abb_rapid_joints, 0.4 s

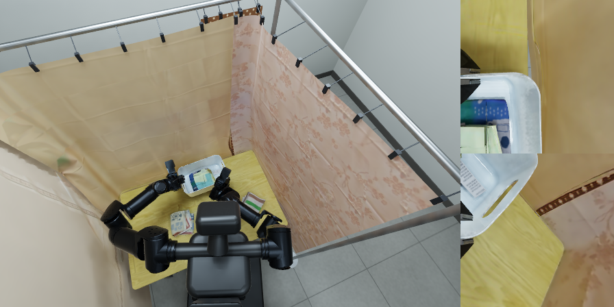R joints -19 -7 52 -87 -63 5 -80, 474 -25 127, 66 -27 -70, -47 -87 -11, 20. L joints -35 56 -58 -100 116 23 56, 467 268 129, 42 2 -91, 29 -95 12, 6. Camera -88 -40 1470, 49 -1 -87, -2 -100 0
T_ROB_R: MoveAbsJ [-18.7,-6.8,52.0,-86.8,-63.5,4.9,-80.1], vmax, fine, tool0;
T_ROB_R: g_MoveTo 20.2;
T_ROB_L: MoveAbsJ [-34.6,56.4,-58.0,-99.5,115.7,22.9,56.2], vmax, fine, tool0;
T_ROB_L: g_MoveTo 6.1;

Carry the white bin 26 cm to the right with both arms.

T_ROB_R: MoveAbsJ [-19.7,-14.5,47.5,-93.2,-68.8,9.0,-78.8], vmax, fine, tool0;
T_ROB_R: g_MoveTo 0.0;
T_ROB_L: MoveAbsJ [-38.9,47.6,-58.3,-97.5,116.3,22.4,63.4], vmax, fine, tool0;
T_ROB_L: g_MoveTo 0.0;
